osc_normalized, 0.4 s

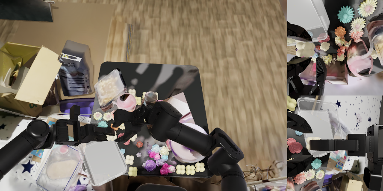R 404 182 142, -16 64 -75, 97 26 1, 61. L 398 208 131, 20 -72 -66, 20 -63 75, 44. Camera 59 42 1137, 49 2 -87, 5 -100 1

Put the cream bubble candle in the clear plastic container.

[0.023, -0.106, -0.085, -0.060, 0.010, -0.131, -0.32, -0.027, 0.106, -0.100, 0.380, 0.151, 0.103, 0.41]
